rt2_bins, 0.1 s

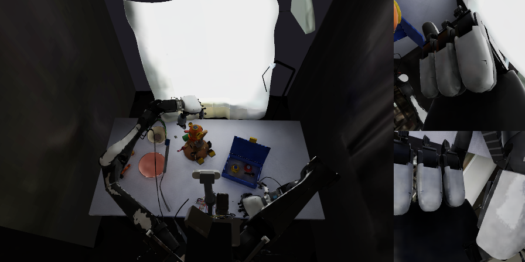R 183 -222 21, 1 -1 -100, 39 -92 1, 37, tips 33 106 76, 35 43 80, 22 77 10, 38 76 -3, 52 74 -17. L 520 74 259, -38 -29 -88, 58 -82 2, 81, tips 28 -122 77, 29 -15 81, 21 -71 12, 36 -70 -1, 51 -70 -13. Camera -127 9 1200, 53 3 -85, 4 -100 -2

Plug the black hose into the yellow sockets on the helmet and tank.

0 128 128 128 128 128 128 161 128 128 128 128 128 128 128 128 128 128 128 128 128 128 128 128 128 128 128 128 128 21 128 128 128 128 128 128 128 128 128 128 128 128 128 128 128
